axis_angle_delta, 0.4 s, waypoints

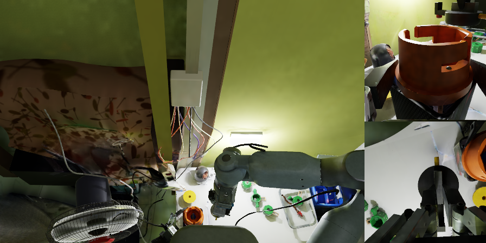R 284 -79 170, -18 3 -98, 18 98 -1, 9. L 269 9 110, 67 -74 -8, -74 -67 0, 82. Camera 15 54 1300, 49 1 -87, 2 -100 0

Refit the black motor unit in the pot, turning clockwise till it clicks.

right position: -0.9 5.5 2.8; rotation: 0.00 -0.08 1.00 9.1; gripper: 0.0
left position: 0.0 0.0 0.0; gripper: 4.1
